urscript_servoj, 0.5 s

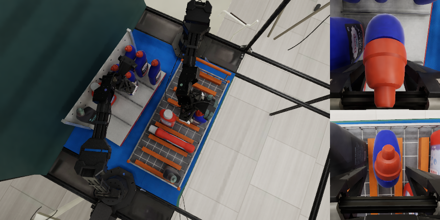R joints 15 15 -11 24 78 -77, -197 -44 202, -41 2 -91, 3 100 1, 62. L joints 22 25 -19 -7 70 27, 176 -34 159, -1 -27 -96, -100 6 0, 43. Camera -139 164 1029, 9 -19 -98, -90 -44 0
servoj([0.2691, 0.2668, -0.1854, 0.4109, 1.3688, -1.3434]) # right
rq_move(3) # right
servoj([0.3834, 0.4352, -0.3353, -0.1295, 1.2192, 0.4715]) # left
rq_move(81) # left

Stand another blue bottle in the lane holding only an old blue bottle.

servoj([0.2733, 0.2826, -0.1859, 0.4098, 1.3665, -1.3416]) # right
rq_move(0) # right
rq_move(255) # left
